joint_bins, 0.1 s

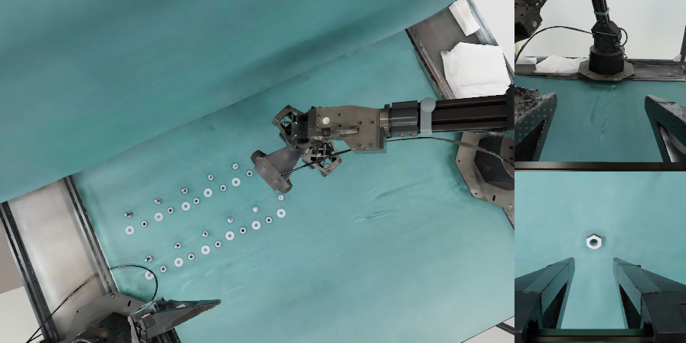R joints -28 27 2 -1 62 -46, 211 -70 49, 0 -1 -100, 95 31 0, 27. L joints 1 -57 69 -2 -15 1, 8 183 307, 3 -100 3, -100 -3 1, 62. Camera 136 75 760, 10 -5 -99, -42 -91 0

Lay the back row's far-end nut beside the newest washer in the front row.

128 129 129 128 126 128 111 128 128 128 128 128 128 255
